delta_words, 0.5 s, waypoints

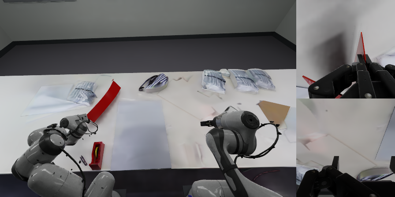R 375 741 418, -2 89 46, -100 0 -4, 89. L -592 1050 662, -2 79 61, -88 -31 36, 7. Camera 1131, -1 76 65, 100 2 0

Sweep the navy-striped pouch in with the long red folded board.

L right 51 down 11 away 56 tipnear 1 ccw 4 tipright 2 close 6
